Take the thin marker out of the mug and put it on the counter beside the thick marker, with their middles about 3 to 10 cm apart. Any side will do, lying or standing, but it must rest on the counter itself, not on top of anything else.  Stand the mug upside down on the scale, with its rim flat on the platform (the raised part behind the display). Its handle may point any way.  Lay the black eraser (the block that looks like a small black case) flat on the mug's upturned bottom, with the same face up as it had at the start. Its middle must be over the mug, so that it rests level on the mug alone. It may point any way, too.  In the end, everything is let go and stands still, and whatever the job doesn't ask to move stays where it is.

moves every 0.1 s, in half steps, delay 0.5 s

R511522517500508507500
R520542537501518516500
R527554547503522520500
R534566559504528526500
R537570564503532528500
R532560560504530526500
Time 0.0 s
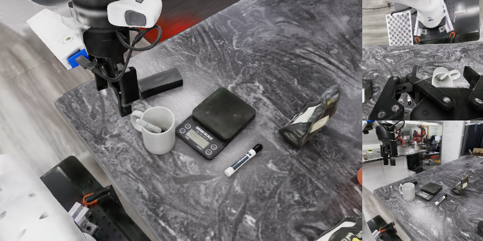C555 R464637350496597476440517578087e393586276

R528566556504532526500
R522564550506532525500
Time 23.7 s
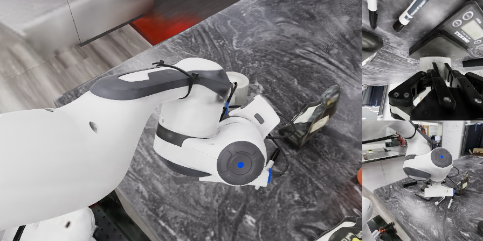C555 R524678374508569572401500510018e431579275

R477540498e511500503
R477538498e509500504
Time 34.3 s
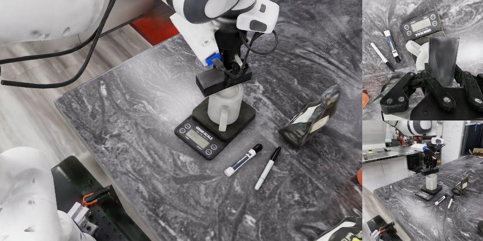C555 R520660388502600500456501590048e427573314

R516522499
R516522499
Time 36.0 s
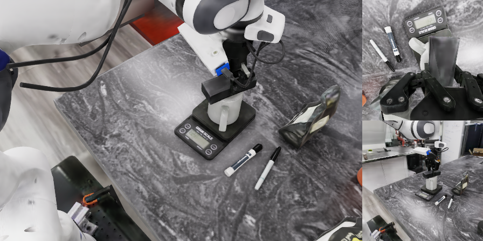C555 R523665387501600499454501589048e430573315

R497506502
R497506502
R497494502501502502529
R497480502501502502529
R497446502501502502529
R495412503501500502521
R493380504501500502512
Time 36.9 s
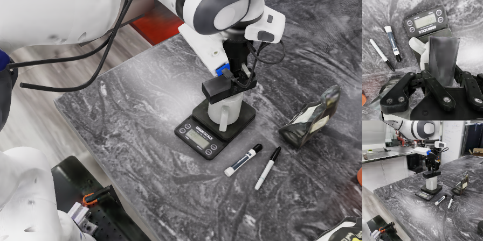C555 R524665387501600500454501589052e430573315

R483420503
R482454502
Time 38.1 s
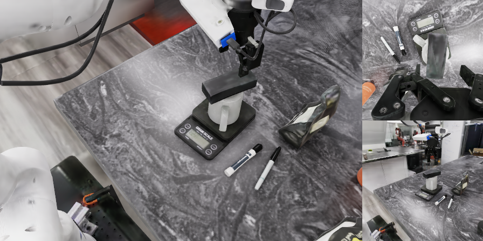C555 R524646387501600500454501589077e428573313

hold
hold
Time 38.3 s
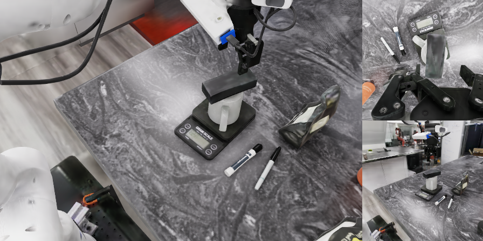C555 R523645387500600500454500589077e428573313

hold
hold
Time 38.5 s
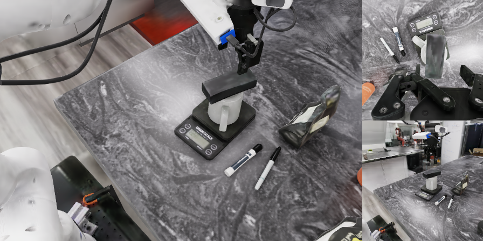C555 R523645387500600500454500589077e428573313

hold
hold
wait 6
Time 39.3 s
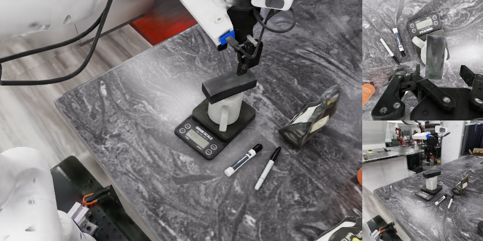C555 R523646387500600500454500589077e428573313

done
